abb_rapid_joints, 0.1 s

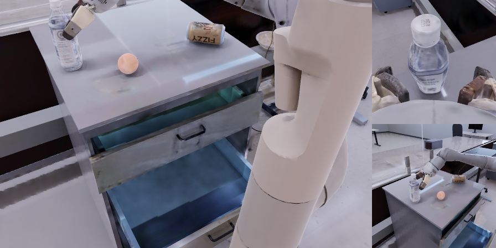R joints 8 26 54 59 -10 56 -13, 621 256 124, 30 71 -64, 92 -38 0, 117. Camera -255 369 511, 65 -35 -68, -48 -88 0
MoveAbsJ [8.2,26.3,54.5,58.7,-9.8,56.0,-13.3], vmax, fine, tool0;
g_MoveTo 116.7;

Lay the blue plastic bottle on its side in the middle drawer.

MoveAbsJ [10.3,27.6,53.8,59.4,-11.6,54.5,-11.8], vmax, fine, tool0;
g_MoveTo 99.8;
